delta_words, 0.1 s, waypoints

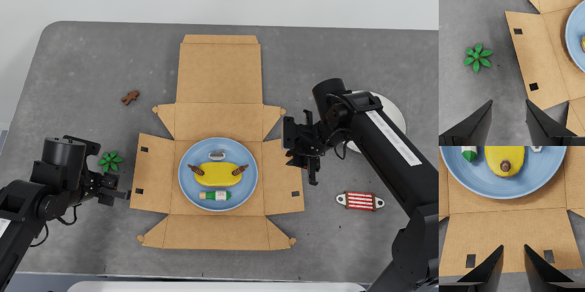R 165 744 339, -38 92 2, 7 1 100, 19. L -237 697 267, 13 87 47, 96 0 -26, 31. Camera 848, 0 89 45, 100 0 0

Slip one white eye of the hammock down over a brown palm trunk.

R right 31 up 2 near 12 tipaway 1 ccw 1 tipleft 3 open 1 L right 0 tipaway 0 open 1
